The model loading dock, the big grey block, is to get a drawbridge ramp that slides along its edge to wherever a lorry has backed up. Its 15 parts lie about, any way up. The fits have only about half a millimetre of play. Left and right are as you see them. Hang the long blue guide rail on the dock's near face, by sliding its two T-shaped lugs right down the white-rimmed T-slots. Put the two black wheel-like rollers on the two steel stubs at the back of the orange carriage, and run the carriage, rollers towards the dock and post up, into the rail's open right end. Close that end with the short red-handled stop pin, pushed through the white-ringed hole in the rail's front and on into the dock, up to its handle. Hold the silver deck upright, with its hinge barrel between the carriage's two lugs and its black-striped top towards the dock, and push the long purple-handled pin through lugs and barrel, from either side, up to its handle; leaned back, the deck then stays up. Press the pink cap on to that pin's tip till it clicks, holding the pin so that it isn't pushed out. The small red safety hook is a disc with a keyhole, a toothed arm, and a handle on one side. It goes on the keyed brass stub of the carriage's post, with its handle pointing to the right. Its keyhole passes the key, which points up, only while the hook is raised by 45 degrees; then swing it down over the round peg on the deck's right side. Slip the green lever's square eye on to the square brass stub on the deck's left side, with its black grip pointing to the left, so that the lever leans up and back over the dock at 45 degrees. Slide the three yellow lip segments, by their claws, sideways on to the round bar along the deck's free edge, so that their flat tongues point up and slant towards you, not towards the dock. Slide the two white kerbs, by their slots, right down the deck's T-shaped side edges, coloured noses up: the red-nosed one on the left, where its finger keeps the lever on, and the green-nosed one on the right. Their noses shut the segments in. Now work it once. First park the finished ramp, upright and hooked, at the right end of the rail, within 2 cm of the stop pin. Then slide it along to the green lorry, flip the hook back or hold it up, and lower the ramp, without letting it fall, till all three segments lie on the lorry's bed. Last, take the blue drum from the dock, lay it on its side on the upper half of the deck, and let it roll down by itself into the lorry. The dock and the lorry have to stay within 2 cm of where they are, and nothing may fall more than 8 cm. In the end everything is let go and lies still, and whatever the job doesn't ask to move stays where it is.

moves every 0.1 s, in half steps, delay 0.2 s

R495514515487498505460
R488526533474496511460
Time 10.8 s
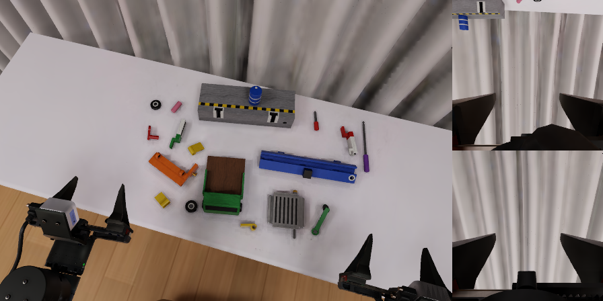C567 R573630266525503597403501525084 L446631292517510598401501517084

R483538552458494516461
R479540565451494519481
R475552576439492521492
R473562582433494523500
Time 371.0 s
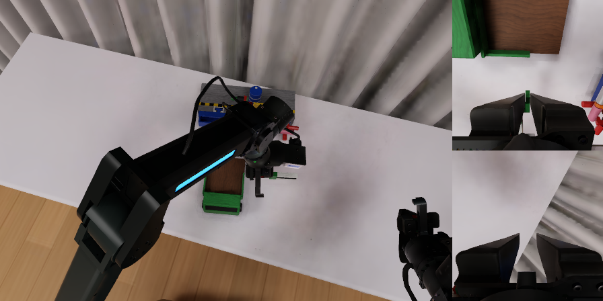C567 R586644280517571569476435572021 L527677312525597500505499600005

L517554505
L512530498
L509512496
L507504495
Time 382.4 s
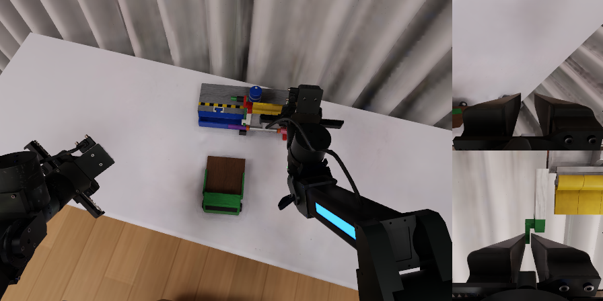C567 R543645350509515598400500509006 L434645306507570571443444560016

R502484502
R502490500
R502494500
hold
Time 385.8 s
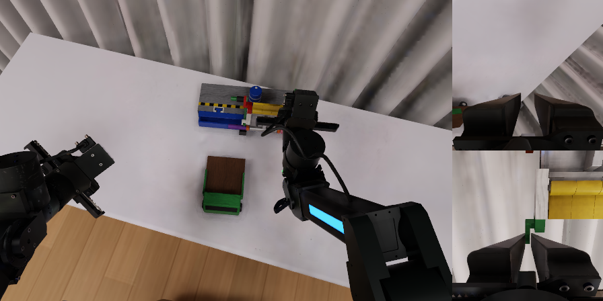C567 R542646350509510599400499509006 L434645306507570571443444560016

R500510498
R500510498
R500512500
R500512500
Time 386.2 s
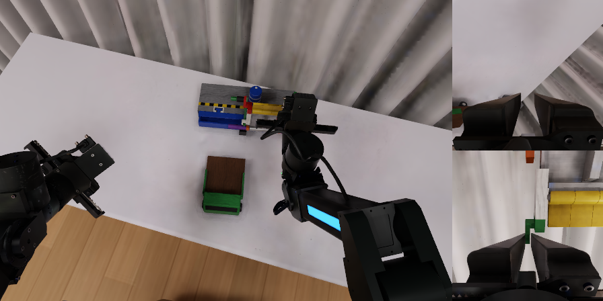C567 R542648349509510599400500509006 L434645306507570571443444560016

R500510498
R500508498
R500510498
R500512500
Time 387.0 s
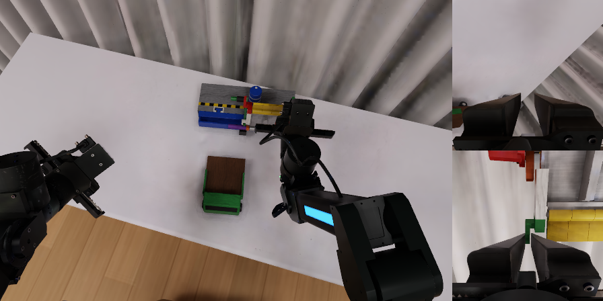C567 R542653349509510599400500509006 L434645306507570571443444560016

R500506500
R500510500
R500510498
R500506500
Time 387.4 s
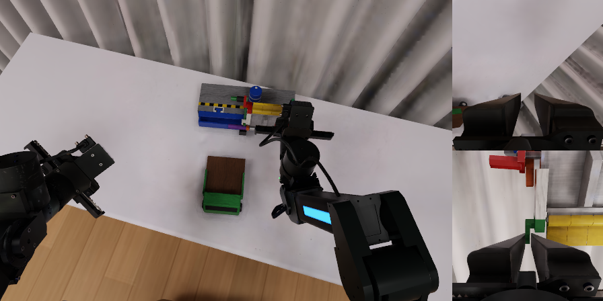C567 R542654349509510599400500509006 L434645306507570571443444560016

R500506500
R500506500
R500506500
R500506500
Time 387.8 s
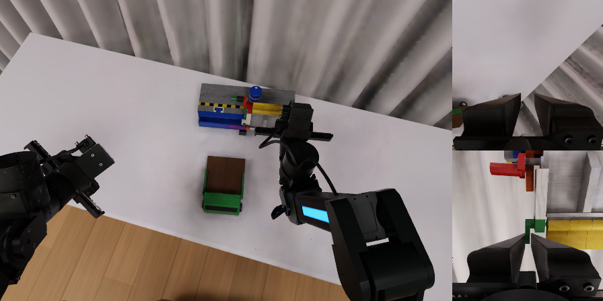C567 R542655349509509599400499509006 L434645306507570571443444560016

R500506500
R500506500
R500506500
R500506500
R500506498
R500504498
R500504498
R500504498
R498504500
R500504500
R500504498
R500504498
hold
R500504500498500498514
R500502500498500498508
R500498500500500500505
R496498501
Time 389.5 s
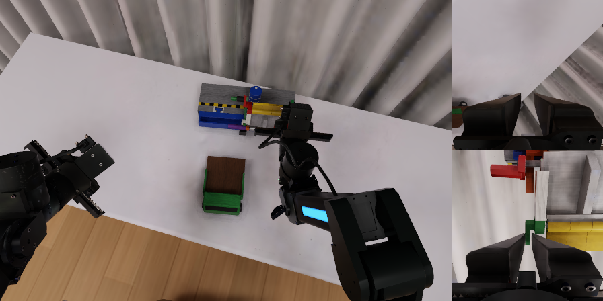C567 R542656349510510599400500510011 L434645306507570571443444560016

R496498501
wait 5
R497498484
R496496468
R502482465499500506509
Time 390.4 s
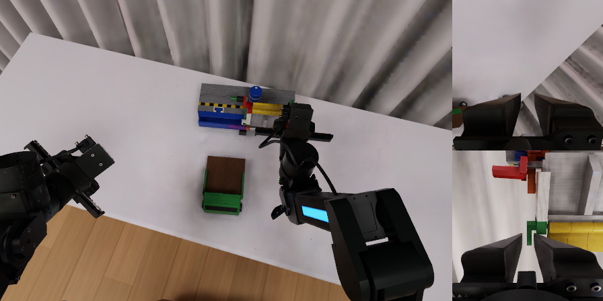C567 R542656348510510599400500510014 L434645306507570571443444560016

R502466469498500511509
R509436480493496530506
R517408491490496547500
R523416494483498562500
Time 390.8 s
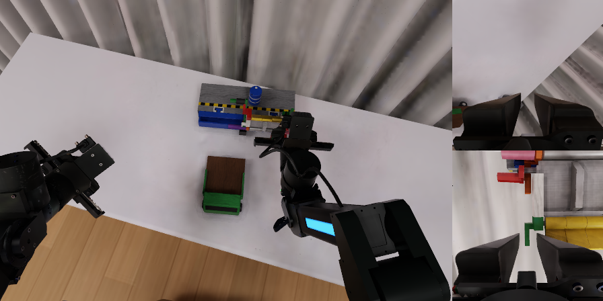C567 R540655341506516598400496507021 L434645306507570571443444560016

R523442492476498569500
R521470492471502575500
R519482492469504575500
R519494492469508573500
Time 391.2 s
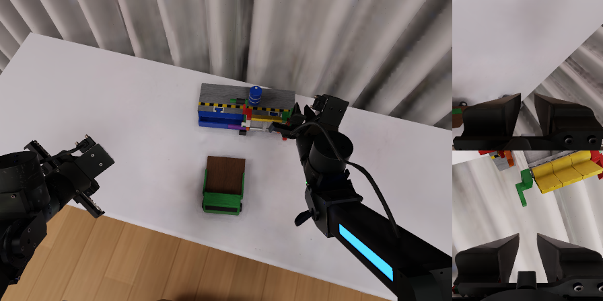C567 R543643339494531595408462507022 L434645306507570571443444560016

R519498494469510573500
R520504496470514571500
R520504498470518569500
R518518499468520567500
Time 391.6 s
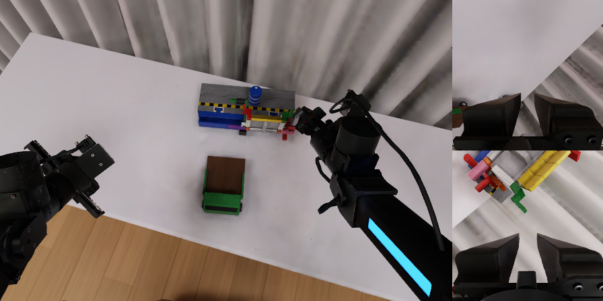C567 R546645336480548586435428524022 L434645306507570571443444560016

R518532501465520565500
R520556500465522563500
R521566502467522561500
R517570505473522552500
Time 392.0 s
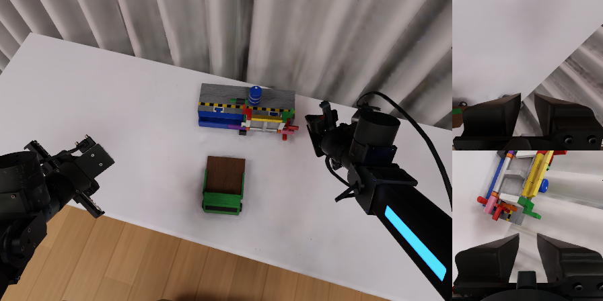C567 R548653334466557575472418550022 L434645306507570571443444560016

R514566512479520542500
R503542530494514523500
R496522543504508509500
R499498541510504500500
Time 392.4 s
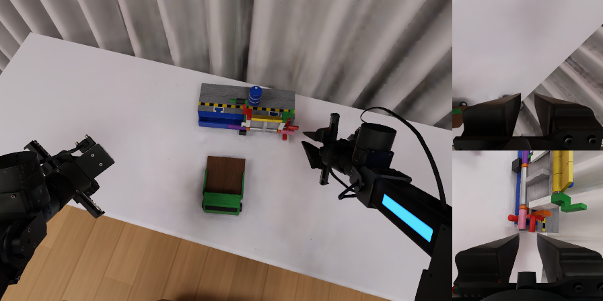C567 R550670332456561566504428569022 L434645306507570571443444560016

R505488528509504496500
R510484519508504497500
R512486518508504497500
R511486516508504497500
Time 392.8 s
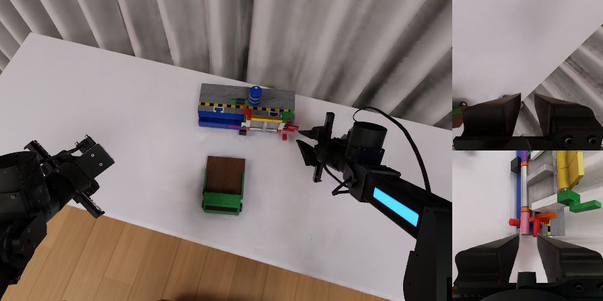C567 R548673335454560566507429570022 L434645306507570571443444560016

R511486516508504497500
R510490512508504497500
R508492509506504497500
R505496505
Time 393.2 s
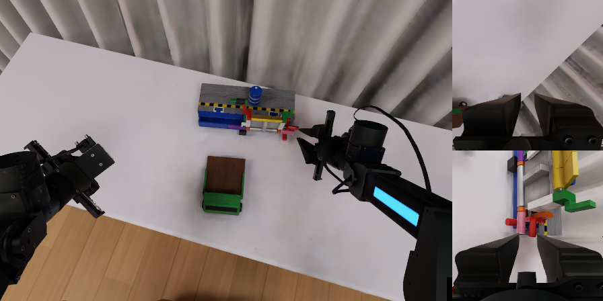C567 R548672337455559567507427568022 L434645306507570571443444560016

hold
hold
hold
R497506507504498499500
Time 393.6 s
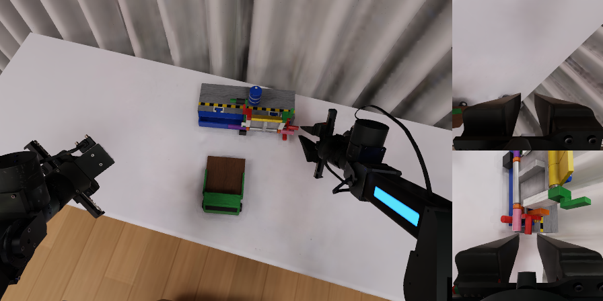C567 R549671337456558569507426567022 L434645306507570571443444560016

R492510512506498499500
R492510512506498499500
R492508512
R492506514
R492508512
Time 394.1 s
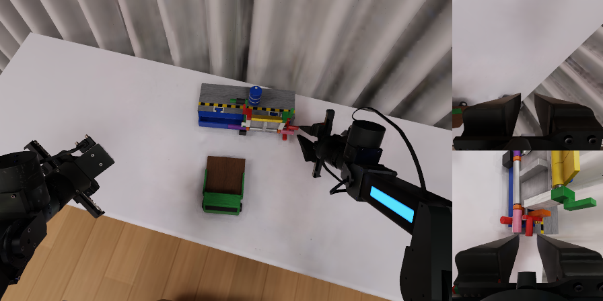C567 R548672339456556570507424565022 L434645306507570571443444560016

R492508510
R494508509
R494508509
R493508507
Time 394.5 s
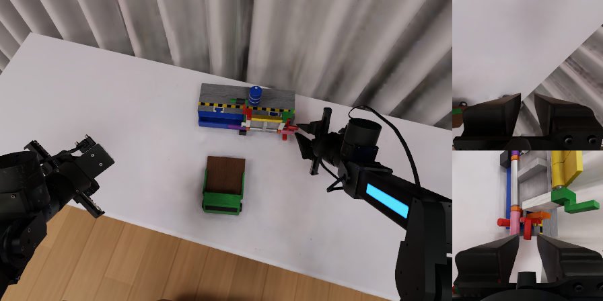C567 R547673341456556570507424565022 L434645306507570571443444560016

R495506505500500500478
R497504505500500500478
R498502502500498500490
R496502501500498500491
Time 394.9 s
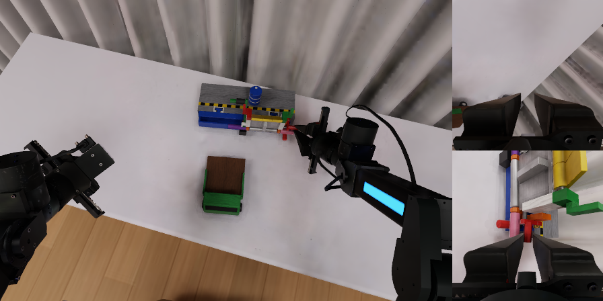C567 R547674342456556570507424564010 L434645306507570571443444560016

R498504500500498500491
R498504502
hold
hold
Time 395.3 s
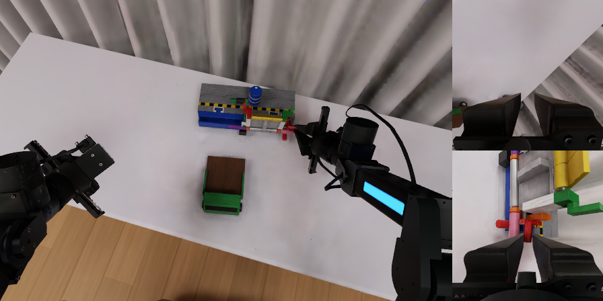C567 R547674342456556570507424564010 L434645306507570571443444560016

hold
hold
R500502502492502499491
R501500504486502501491
R496502503488502500491
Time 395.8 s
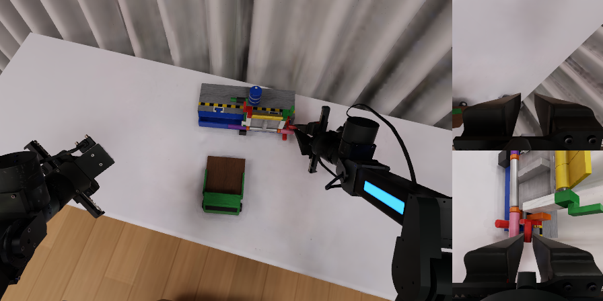C567 R547674342455556570506424565010 L434645306507570571443444560016

R490504502494502501491
R488504500
R484502501
R484504501
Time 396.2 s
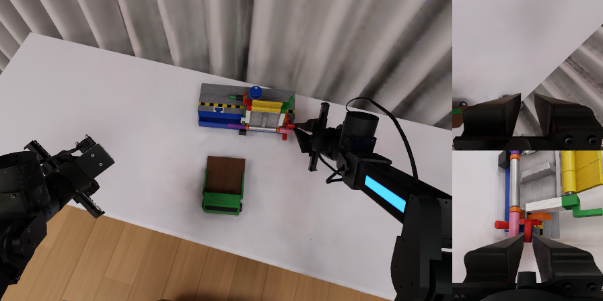C567 R546674343455559567507427568010 L434645306507570571443444560016

R488504500
R488504500
R488504500
R486504501
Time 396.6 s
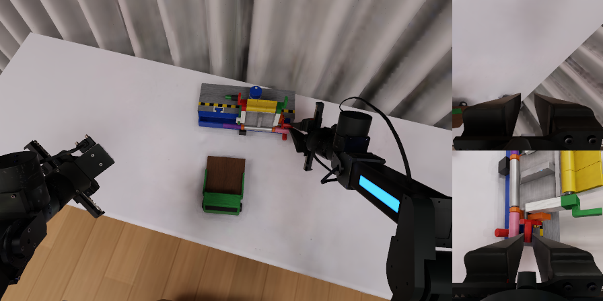C567 R543674343455559567507427568010 L434645306507570571443444560016

R486504501
R486502501
R488504500
R488502502
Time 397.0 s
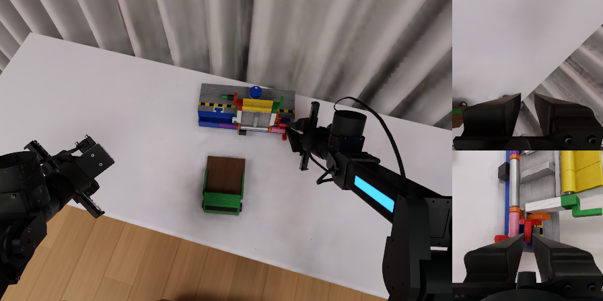C567 R541674343455559567507427568010 L434645306507570571443444560016

R486504501
R488504502
R488504500
R488504500
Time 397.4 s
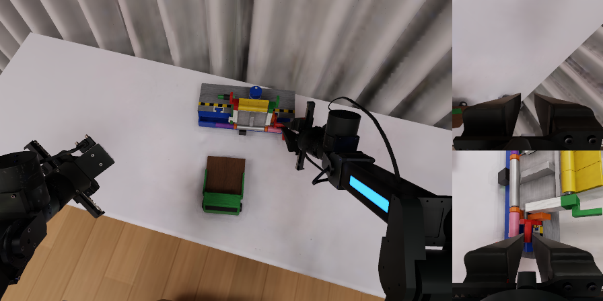C567 R538674343455559567507427568010 L434645306507570571443444560016

R488502500
R486504501
R486504501
R490502502
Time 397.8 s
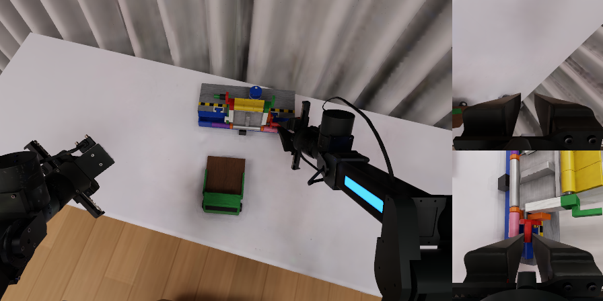C567 R536674344455559567507427568010 L434645306507570571443444560016

R488504502
R488504502
R488504500
R486504501
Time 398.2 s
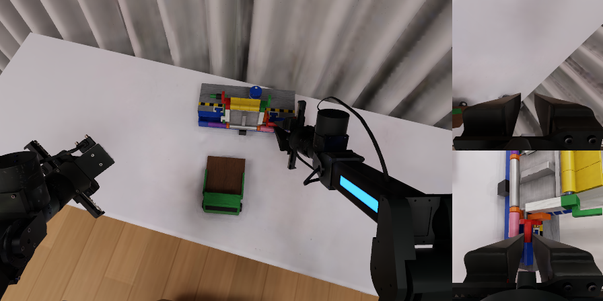C567 R533674344455559567507427568010 L434645306507570571443444560016

R486504501
R490504502
R488502502
R488504500
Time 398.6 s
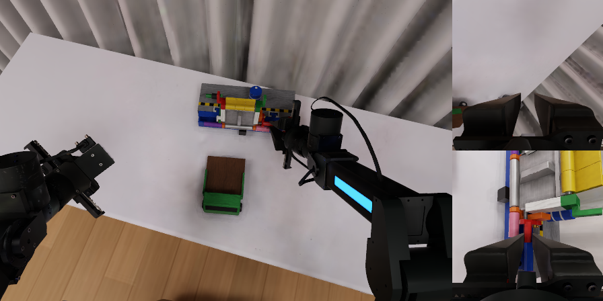C567 R530674344455559567506427568010 L434645306507570571443444560016

R488504500
R488504500
R488504502
R490504502
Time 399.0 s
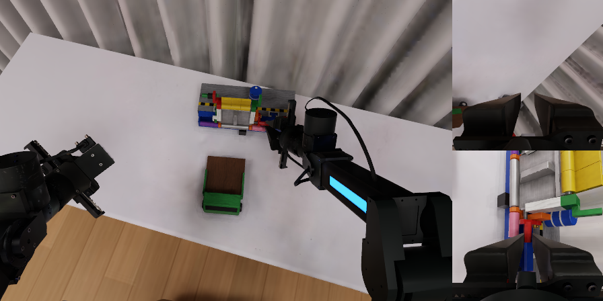C567 R528674344455559567506427568010 L434645306507570571443444560016

R488504500
R488504500
R488504500
R494504501
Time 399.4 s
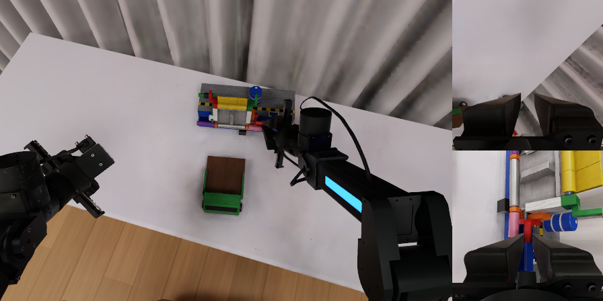C567 R525674345455559567506427568010 L434645306507570571443444560016

hold
R502504500
R504504499
R504504499
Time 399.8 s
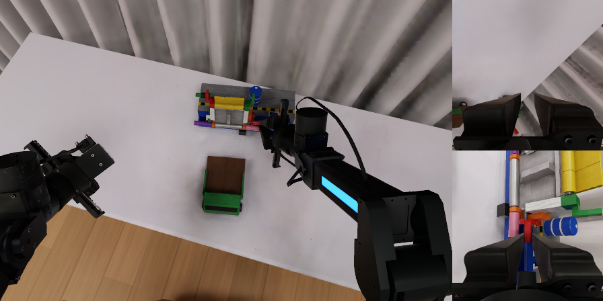C567 R524674345455559567506427568010 L434645306507570571443444560016

R502504500
hold
R504504499
R504504499 L517502515494506501512
R502504500 L534506530490514502512
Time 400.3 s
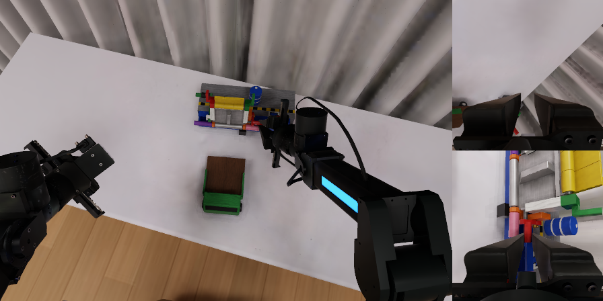C567 R524674345455559567507427568010 L434645306507570571443444560016

L547510544488520502507
R504502499 L552512549486522503500
R504502499 L551510545488520502500
R504504499 L553512543488520502500
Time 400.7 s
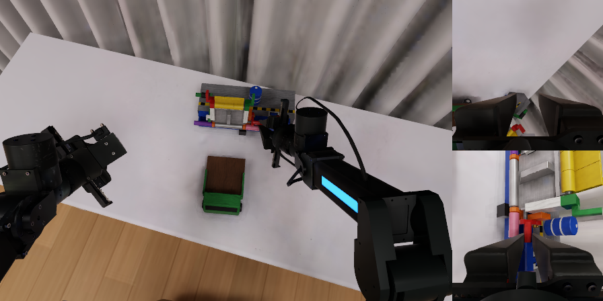C567 R524674345455559567507428569010 L440646313512574566450447568027

R502504500 L555514545486522503500
L558516548484524501500
L540512531488518500500
R504502499 L542514529488518500500
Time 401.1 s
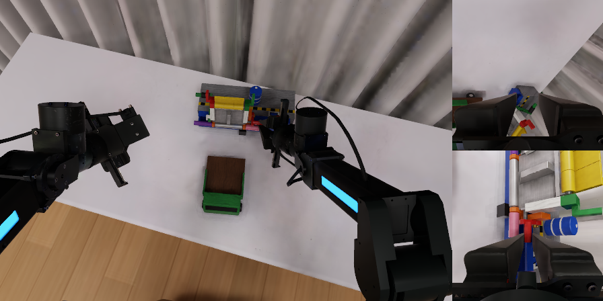C567 R524674345455559567507428569010 L450647323519579558460452578027

R504502499 L550514538486522503500
R502504500 L561518546484526503500
R502504500 L542516527488518502500
R504502499 L541516525488518500500
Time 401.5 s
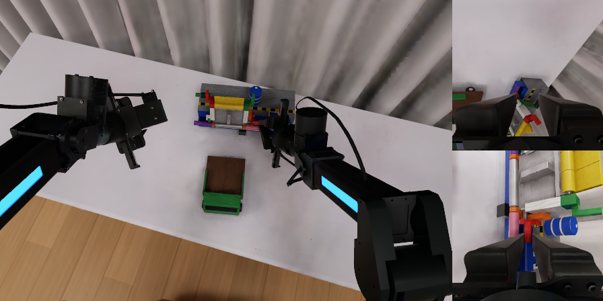C567 R524674345455559567507428569010 L458649331525583550471457585027

R504502499 L547516536486522501500
R502504500 L559518544484526501500
L543518523486518501500
R502502500 L543518523484518501500
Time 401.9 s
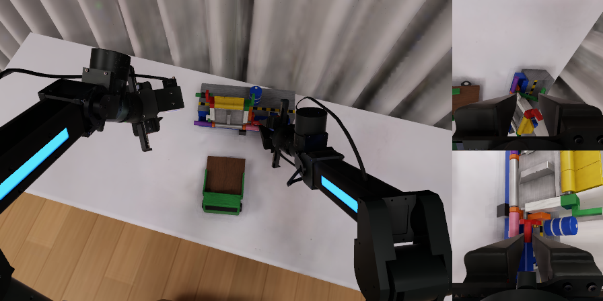C567 R524674345455559567507428569010 L466650339530586542482462590027

R504502499 L549518534484522501500
R504504499 L558524538482526501500
R504504499 L538522517484518503500
L533520512486516503500
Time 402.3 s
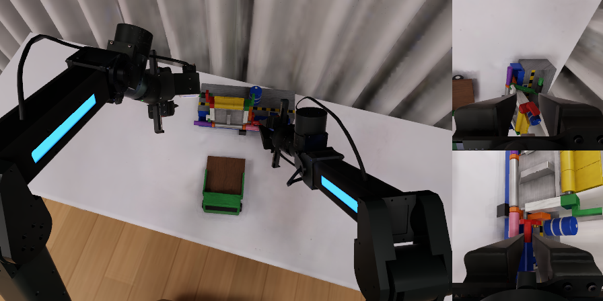C567 R524674345455559567507428569010 L475652348534588533493467594027

L532518517488516500500
L535522516488516500500
L528522507486512501500
L520518500488510500500
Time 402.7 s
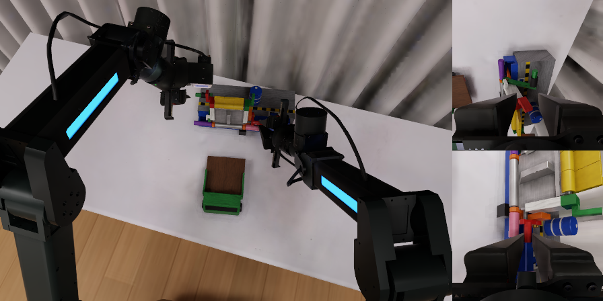C567 R524674345455559567507428569010 L481653354535590526503472596027

L513522495490506500500
L511528494492504499500
L513528494494502499500
L513528495
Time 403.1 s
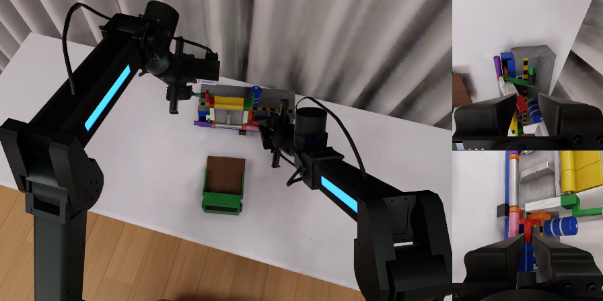C567 R524674345455559567507428569010 L484655356536591521507475597027

L514526497
L512530498
L509526496
L508518497
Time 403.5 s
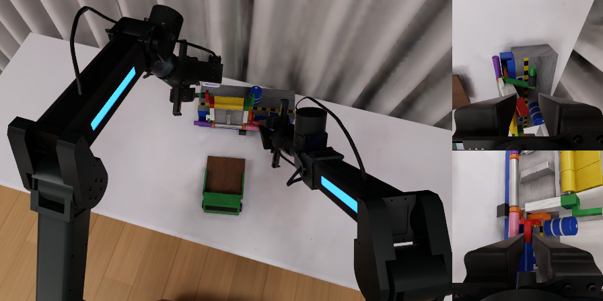C567 R524674345455559567507428569010 L486657356536591520508475597027

L505514495
L505514493
L505514493
L505514493
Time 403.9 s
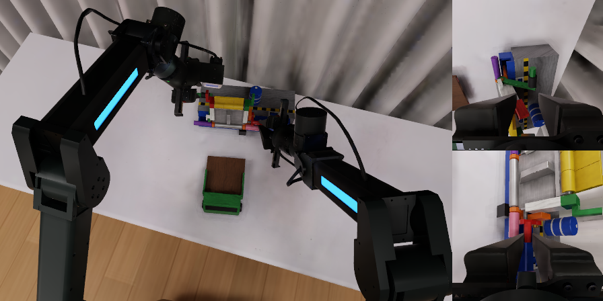C567 R524674345455559567507427569010 L486658357536591520508475597027

L503512493
L501506496
L501504496
hold
hold
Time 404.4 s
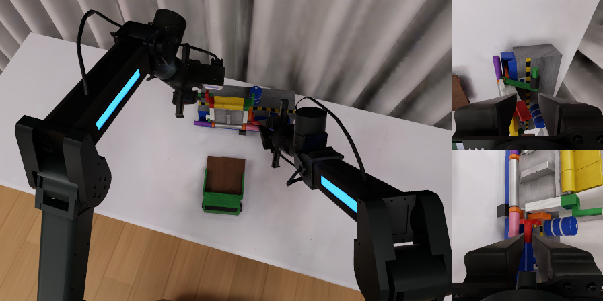C567 R524674345455559567507427568010 L487660356537591519508477597027

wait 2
L501508506500502500500
L503516514
L503520518
L503520518
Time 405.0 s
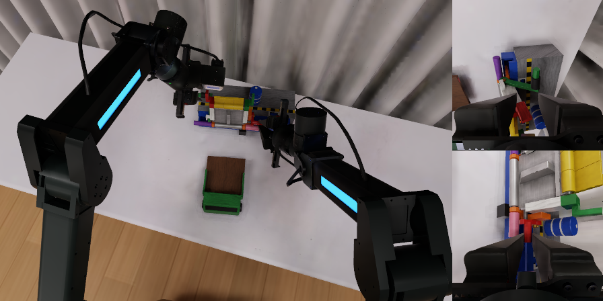C567 R524674345455559567507427568010 L487661356537591518508477597027

L503518518500502502500
L503516518
L500512510
L501510506
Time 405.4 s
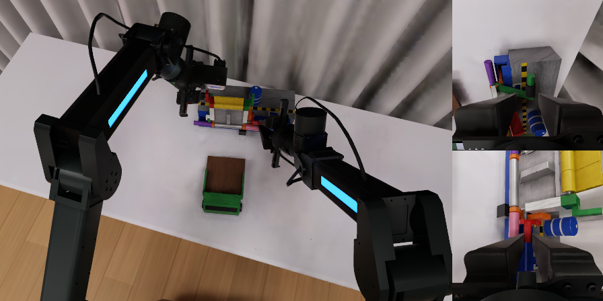C567 R524674345455559567507427568010 L488665360537591518508478597027

L503510506
L503510506
L503510506
L503508508
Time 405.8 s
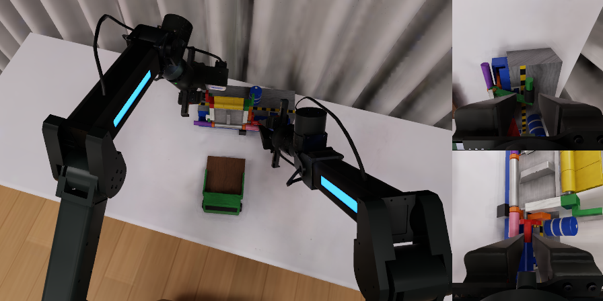C567 R524674345455559567507427568010 L489668360536592517509479597027

L503508508
L503510506
L501504506504500501473
L499502506502500502473
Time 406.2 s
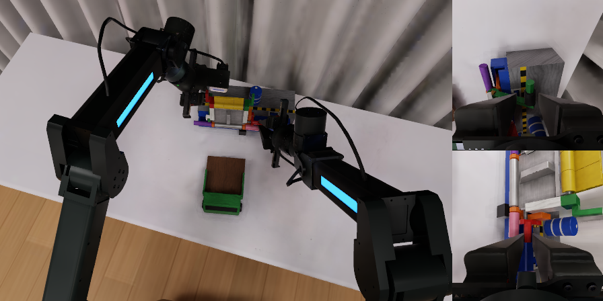C567 R524674345455559567507427568010 L489669361537592517509479597027

L498498502502500502485
L498498502502500502487
L498498502500500502487
L498496500500500502487
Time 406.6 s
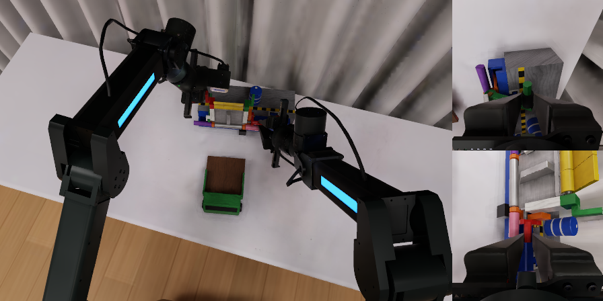C567 R524674345455559567507427568010 L490670361537591518509477597014

hold
hold
hold
hold
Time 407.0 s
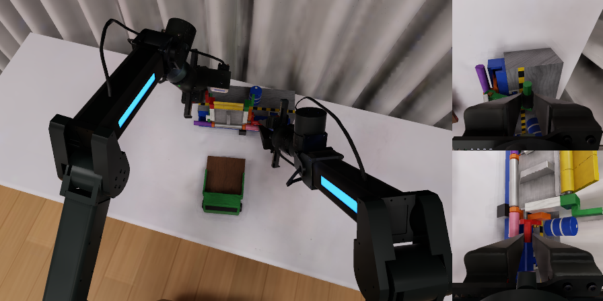C567 R524674345455559567507427568010 L490670361536591518509478597014

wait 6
R500502498500500500514
hold
hold
R496490501500496502492
